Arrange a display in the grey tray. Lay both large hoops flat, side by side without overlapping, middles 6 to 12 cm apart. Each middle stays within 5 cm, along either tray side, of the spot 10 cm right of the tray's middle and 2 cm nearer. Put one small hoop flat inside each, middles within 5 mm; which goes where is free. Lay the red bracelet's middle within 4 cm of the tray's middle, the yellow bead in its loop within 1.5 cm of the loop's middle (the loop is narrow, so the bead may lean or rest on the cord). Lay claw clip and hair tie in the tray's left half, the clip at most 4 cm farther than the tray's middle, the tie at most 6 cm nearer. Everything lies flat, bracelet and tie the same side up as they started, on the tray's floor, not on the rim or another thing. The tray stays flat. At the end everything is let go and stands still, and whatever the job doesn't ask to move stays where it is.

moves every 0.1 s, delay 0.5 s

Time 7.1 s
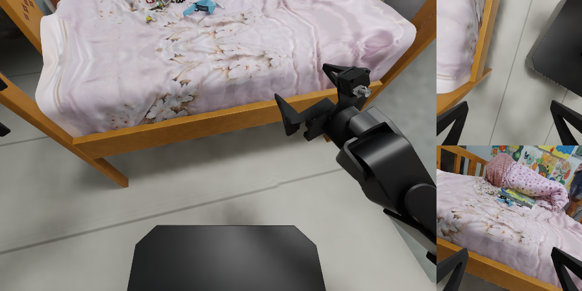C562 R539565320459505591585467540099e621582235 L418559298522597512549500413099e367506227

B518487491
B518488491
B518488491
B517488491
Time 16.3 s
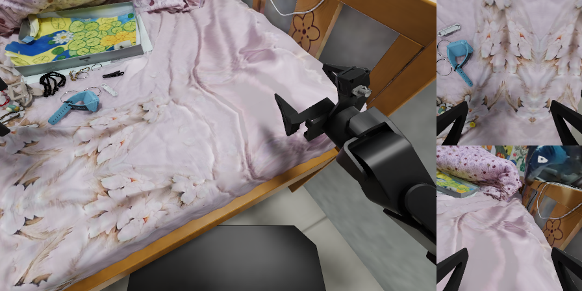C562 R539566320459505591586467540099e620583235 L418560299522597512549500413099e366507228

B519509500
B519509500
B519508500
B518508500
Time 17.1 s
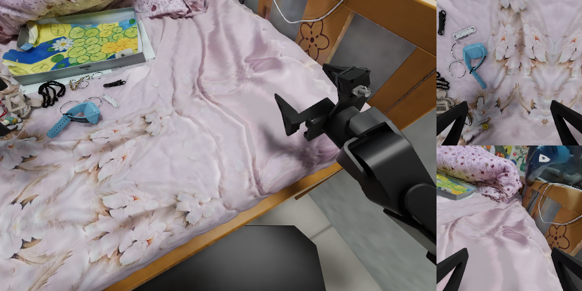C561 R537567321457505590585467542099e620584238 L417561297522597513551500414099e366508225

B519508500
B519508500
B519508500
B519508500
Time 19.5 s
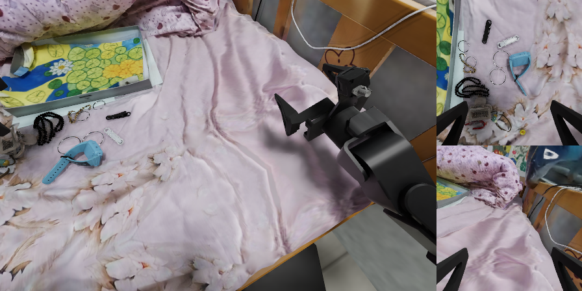C561 R540564323459505591585467541099e622581238 L419558300522597512549500413099e368504229

hold
hold
L498508503499502502460
L497516506498504504460
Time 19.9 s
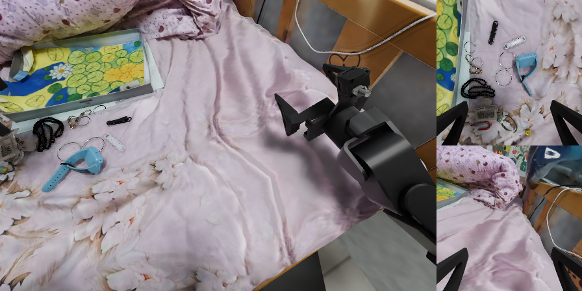C561 R540564319459505591585467540099e622581234 L419558297522597512549500413099e368504226

L494534512494510509460
L490552516490514513465
L489562515487515514480
L488564513488515515494
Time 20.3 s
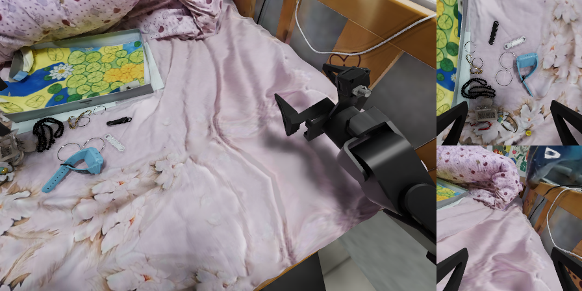C561 R540564319459505591585467540099e622581234 L419558297522597513549500413092e368504227

L490558506491508510500e510518541
L494550500494501504500e504525523
L496534498
L496520500
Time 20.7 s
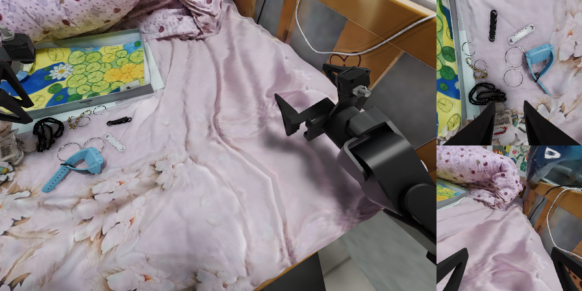C561 R540564319459505591585467540099e622581234 L418570303510599506532503405030e371501240

L498513499
L498508498
L499505499
L498505499
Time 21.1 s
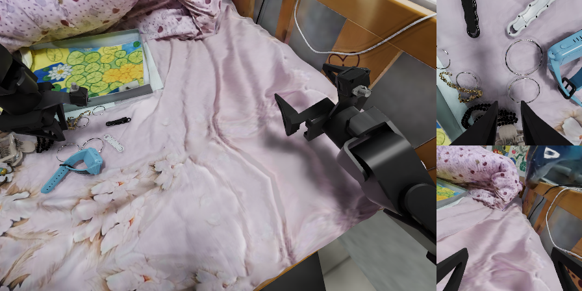C561 R540564319459505591585467540099e622581234 L416591305499600496521497402027e375505256

L498505499
L498505499
L499504498
L499503499
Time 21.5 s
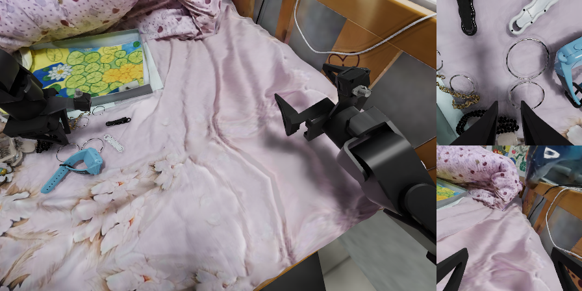C561 R540564319459505591585467540099e622581234 L415594305499600496522496402027e375506257

hold
hold
hold
hold
L499502499
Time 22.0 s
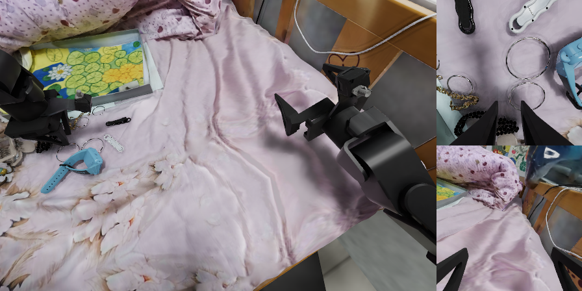C561 R540564319459505591585467540099e622581234 L415595305499600495522496402027e375506257

L497505498
L496505498
L497505498
L498505499
L499505498
L499505499
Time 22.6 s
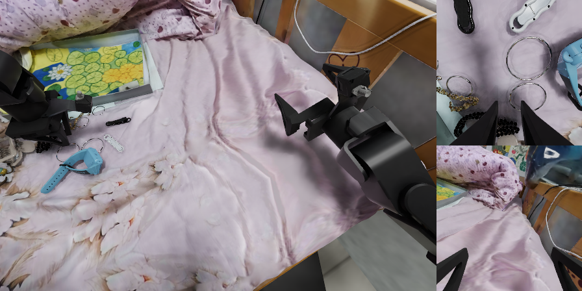C561 R540564319459505591585467540099e622581234 L415595305499600495522496402027e375507258

L499505500e499506498
L500505500e499507499
L500505500
L500500500500500500500
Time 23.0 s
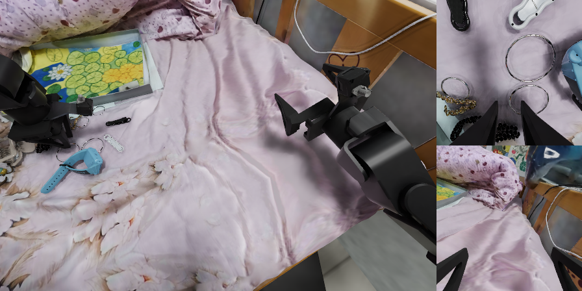C561 R540564319459505591585467540099e622581234 L414598305499600496521496402027e375508258

L500500500
hold
hold
L501502500500500499484
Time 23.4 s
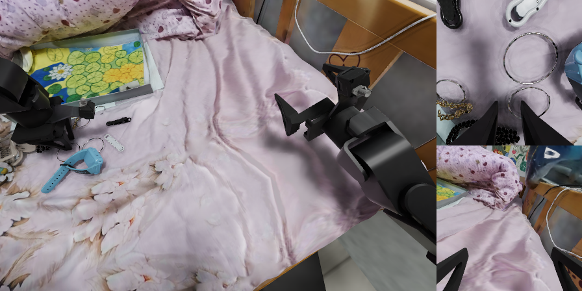C561 R540564319459505591585467541099e622581234 L414599304498600495521496402027e375509258

L501504500500500499484
L500504499500500500481
L500503498500500500489
L499503500
L499503500
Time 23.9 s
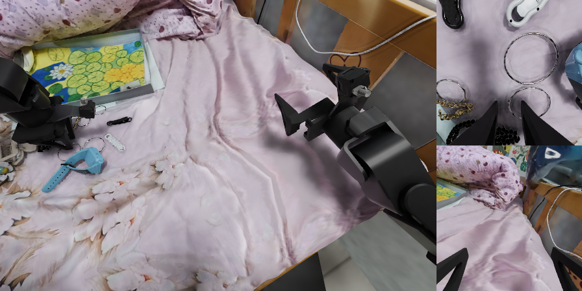C561 R540564319459505591585467540099e622581234 L415599305499600496521496402023e375509258

L499503500
L499499500
L499495500
L499488500
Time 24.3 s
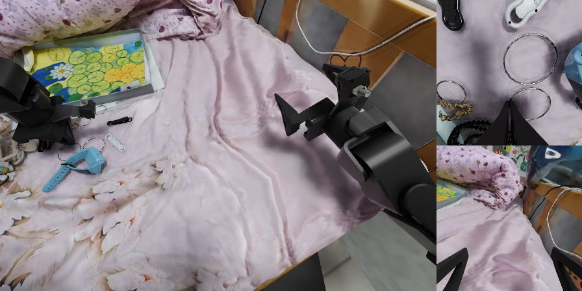C561 R540564319459505591585467540099e622581234 L415599305499600496520496402002e375509258

L500481500
L500478502
L499479502
L501486500
L502491500
L502493500
L502493500
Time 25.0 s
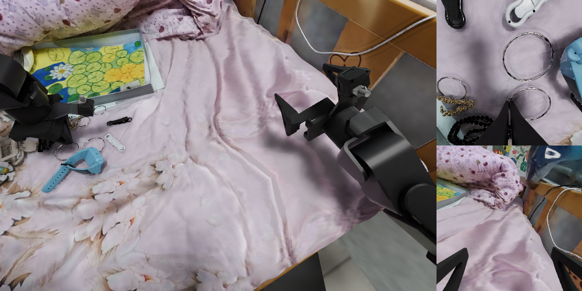C561 R540564319459505591585467540099e622581234 L415597304498600494521495402002e375509258

L502493500
L502493500
L501495500
L501497500
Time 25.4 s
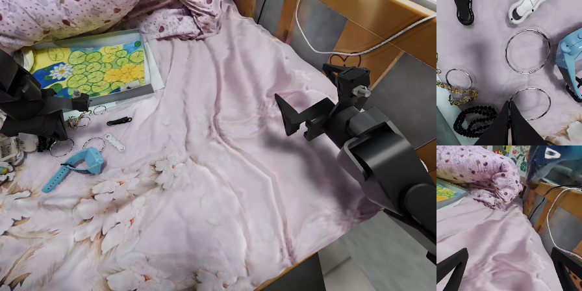C561 R540564319459505591585467540099e622581234 L414594305498600495522495402002e374508256

L501498500
hold
hold
hold
hold
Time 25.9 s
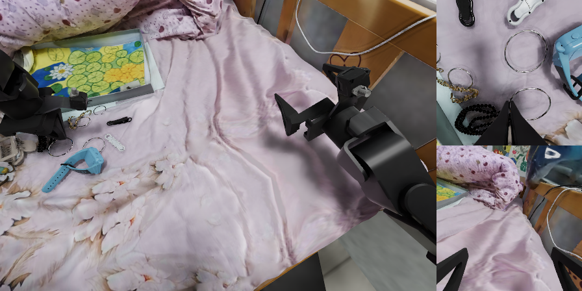C561 R540564319459505591585467540099e622581234 L414593305499600496521496402002e374507255

L500491501
L500483501
L504477515501498500499
L508475524501496500499
L514484545503494501499
L518493561504492501499
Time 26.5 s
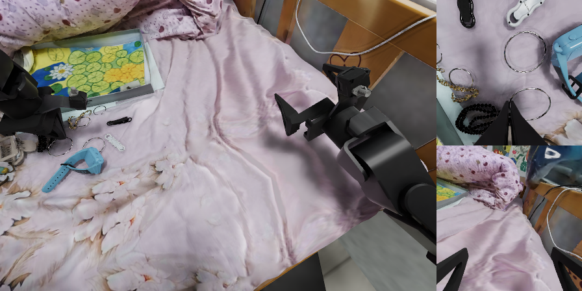C561 R540564319459505591585467540099e622581234 L415592304499600495521496402002e374507255

L519500565502492501499
L518502565502490501499
L516504565502489501499
L517507563501490501499
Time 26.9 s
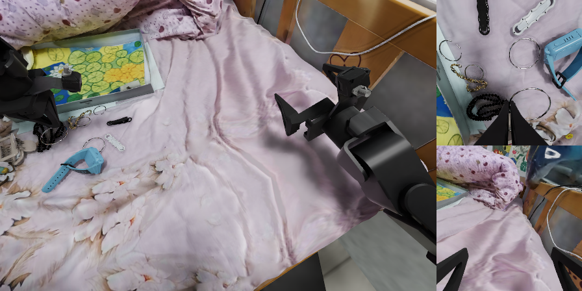C561 R540564319459505591585467540099e622581234 L417583309500600495525495403002e375504257

L517509562500490501499e546503549
L517509562501489501499e550505547
L510518554501490503499
L506531542500491502499
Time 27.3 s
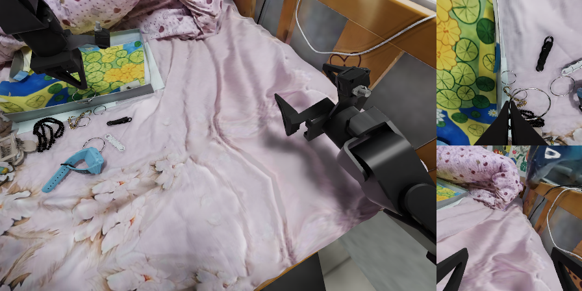C561 R540564319459505591585467540099e622581234 L426580334500600500536500407002e387503276

L499544522498494502499
L496545510498497502499
L493536503498498502499
L495528500498498502499
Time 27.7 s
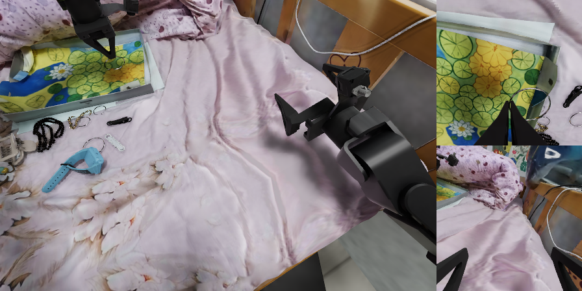C561 R540564319459505591585467540099e622581234 L437579359502600504547503412002e403504293

L497519499
L498514498
L498511498
L498511498
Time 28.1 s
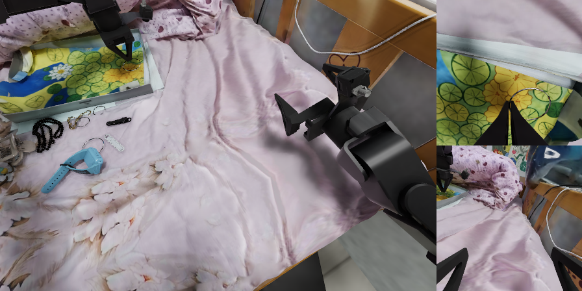C561 R540564319459505591585467540099e622581234 L439591368503600504552502414002e413510301

L498511498
L498512498
L500509497
L499505498
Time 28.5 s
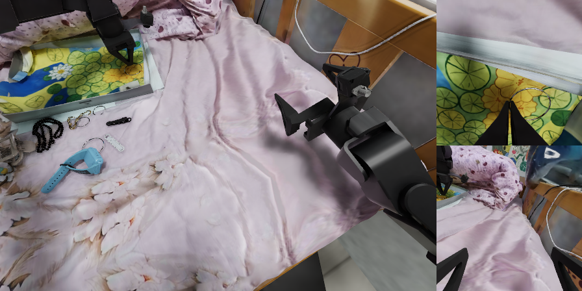C561 R540564319459505591585467540099e622581234 L438594368503600504553502415002e415513302

hold
hold
hold
L500501500500500500514
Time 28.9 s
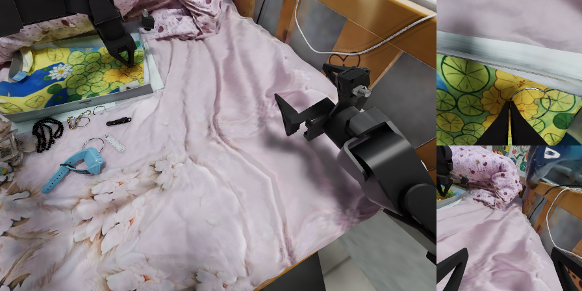C561 R540564319459505591585467540099e622581234 L438596368502600503553502415002e415513302

L500501500500500500507
hold
hold
hold
hold
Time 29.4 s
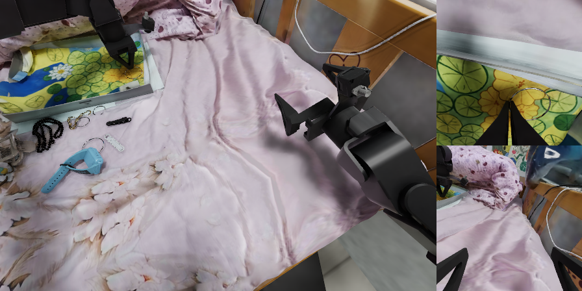C561 R540564319459505591585467540099e622581234 L438597368501600503553502415003e416514302

hold
L501498500
L500496500
L501488500
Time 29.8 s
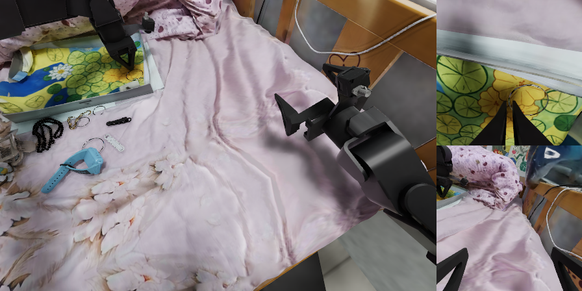C561 R540564319459505591585467540099e622581234 L438597368501600503553502415007e415514302

L501480500
L500466495501498499521
L499453489502497498521
L493460470501495497512
L492475454500494497500
L494488437499495497500
L497490433499495497500
L497491431498496496500
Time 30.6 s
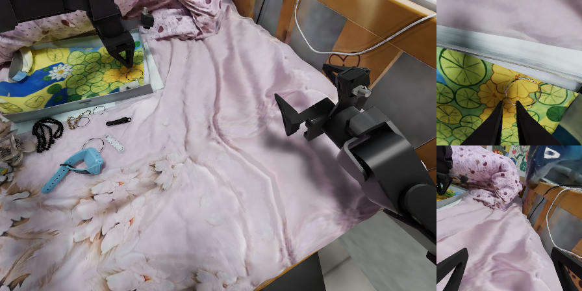C561 R540564319459505591585467540099e622581234 L438593366499600501554501416016e415512302

L496493431498495497500
L494493431498493497500
L495493432499494497500
L496503443500496497500
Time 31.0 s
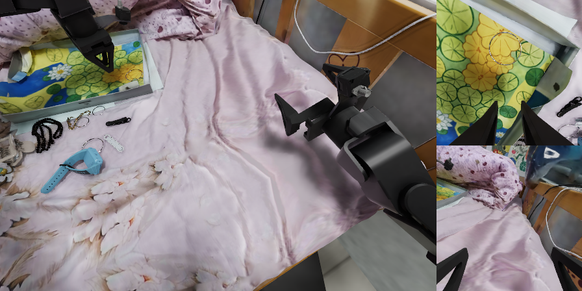C561 R540564319459505591585467540099e622581234 L431584349500600502567501426027e395505286

L499512452500497498500
L502523469
L505532478
L503526487
